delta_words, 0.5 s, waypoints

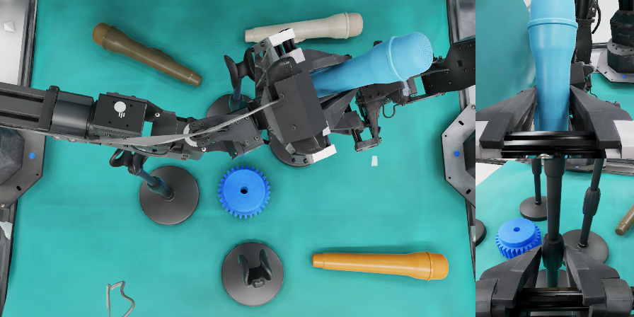R 109 669 201, -93 28 -25, -26 -1 96, 23. L 130 488 202, 87 22 44, 36 34 -87, 32. Camera 798, -1 98 20, 100 1 0

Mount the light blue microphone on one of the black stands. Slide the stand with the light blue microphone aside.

R near 1 open 39 L down 1 tipaway 0 open 38
